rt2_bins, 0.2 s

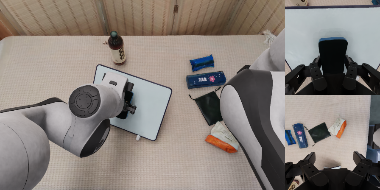R 331 -260 316, 2 -1 -100, -100 2 -2, 85. L 399 75 130, 32 -12 -94, -36 -93 0, 53. Camera 138 -20 852, 38 3 -92, 2 -100 -2

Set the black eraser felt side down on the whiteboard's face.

0 128 128 128 128 128 128 0 129 128 127 128 128 128 215
